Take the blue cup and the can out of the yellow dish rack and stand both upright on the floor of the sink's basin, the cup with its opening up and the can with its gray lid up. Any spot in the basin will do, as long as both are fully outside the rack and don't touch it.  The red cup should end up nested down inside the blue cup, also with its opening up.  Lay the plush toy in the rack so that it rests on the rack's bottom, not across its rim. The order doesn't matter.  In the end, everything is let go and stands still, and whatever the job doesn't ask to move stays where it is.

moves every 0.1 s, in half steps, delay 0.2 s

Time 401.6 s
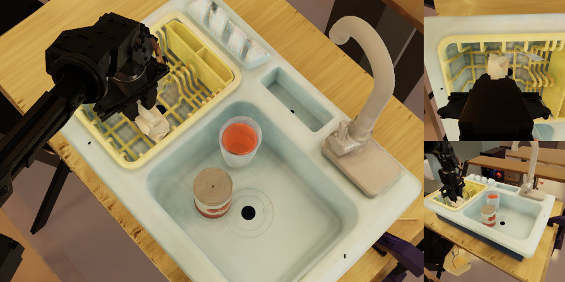C568 R477665329499600501425500434011

R500498500500500500540
R500498500500500500540
R505472503500500500533
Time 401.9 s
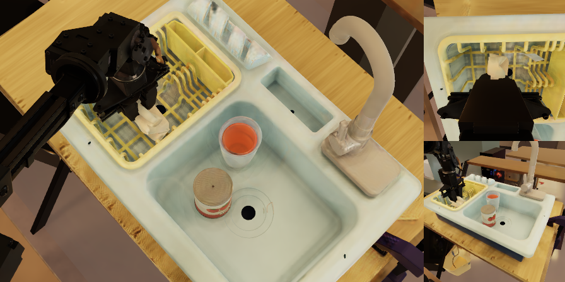C568 R477665329499600501425500434015

R512446505500500500513
R518420512
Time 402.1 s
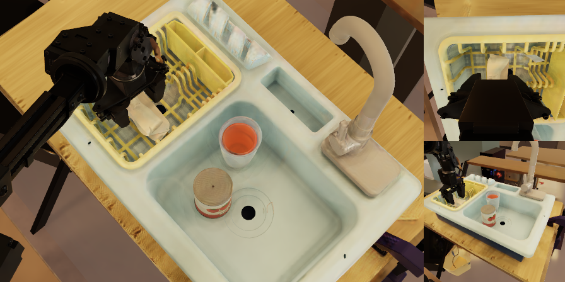C568 R477665328498600500425499434044

R521408515
R518428512
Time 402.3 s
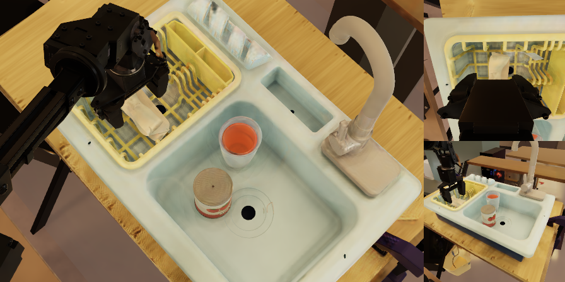C568 R477661329497600498425496434051

R513454509
R509478504
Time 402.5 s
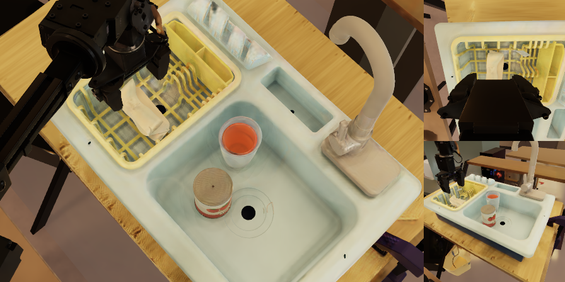C568 R478653331497600498425497434051

R509486502
R508492500
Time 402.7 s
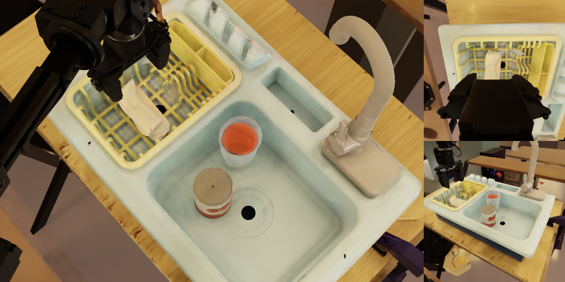C568 R478650331498600499425498434051

R506492500
R506492500
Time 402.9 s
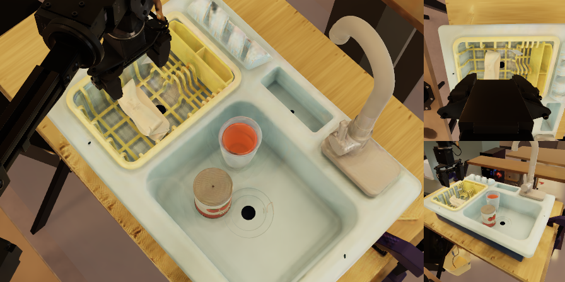C568 R478650332498600499425498433051

R508494500
R506494498
R504496499
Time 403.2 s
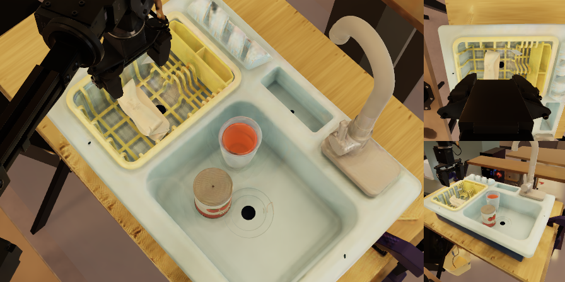C568 R479649332498600500425498433051

hold
hold
